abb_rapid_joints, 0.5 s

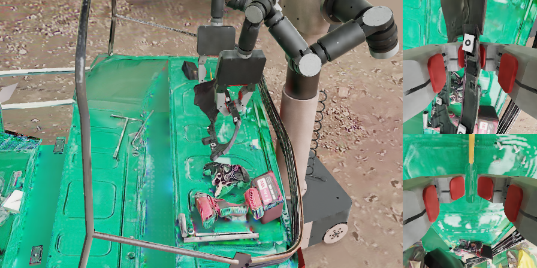R joints -61 109 -151 98 16 -103 -1, 399 -19 18, 19 36 -91, -94 32 -6, 13. L joints -156 -92 122 -81 -44 123 48, 471 275 154, 10 -18 -98, -98 16 -13, 8. Camera 1106 1626 1344, -28 -70 -65, -93 37 0
T_ROB_R: MoveAbsJ [-61.1,109.4,-151.3,98.2,15.9,-103.2,-0.8], vmax, fine, tool0;
T_ROB_R: g_MoveTo 12.9;
T_ROB_L: MoveAbsJ [-155.5,-92.2,121.8,-80.7,-44.1,123.4,48.4], vmax, fine, tool0;
T_ROB_L: g_MoveTo 7.7;

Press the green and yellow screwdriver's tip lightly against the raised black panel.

T_ROB_R: MoveAbsJ [-62.8,104.8,-159.2,114.0,15.1,-106.5,-16.2], vmax, fine, tool0;
T_ROB_R: g_MoveTo 11.9;
T_ROB_L: MoveAbsJ [-156.4,-96.4,121.6,-76.7,-42.4,121.4,47.6], vmax, fine, tool0;
